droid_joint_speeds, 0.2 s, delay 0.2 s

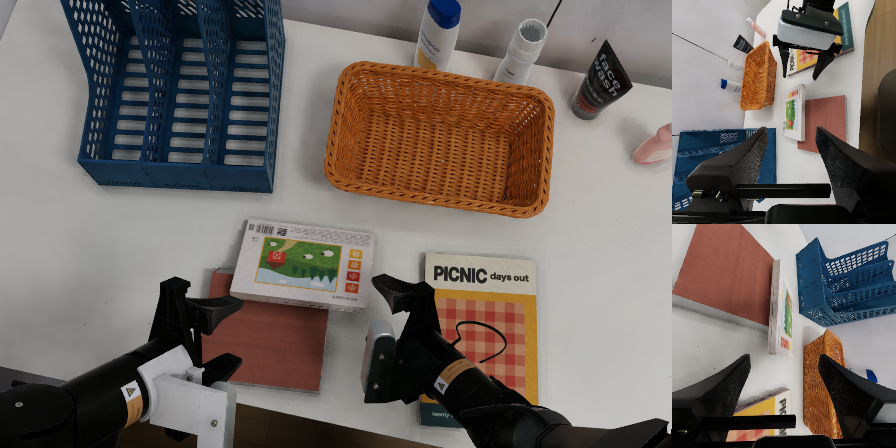R joints 47 104 -19 -3 -46 -64, 229 -39 88, 52 65 -55, 67 8 73, 84. L joints -78 52 -29 42 42 -8, 150 112 223, 58 -45 -68, -79 -10 -60, 60. Camera 64 -18 937, 30 6 -95, 20 -98 0

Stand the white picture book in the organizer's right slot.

[-0.11, 0.31, -0.26, -0.16, -0.11, 0.08, 0.16, 0.00, 0.00, 0.00, 0.00, 0.00, 0.00, 0.40]
